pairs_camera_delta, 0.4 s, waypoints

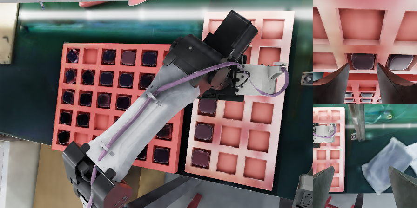R 236 81 347, 33 -78 52, 91 13 -39, 87. L 127 -55 699, 39 5 92, -9 100 -2, 44. Camera 723, -40 -5 -92

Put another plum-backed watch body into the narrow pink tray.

R: position x=+0 y=+0 z=+0 rotation rx=+0.0 ry=+0.0 rz=+0.0 | L: position x=-11 y=-7 z=-34 rotation rx=+0.3 ry=+0.3 rz=+0.0 grip=-4
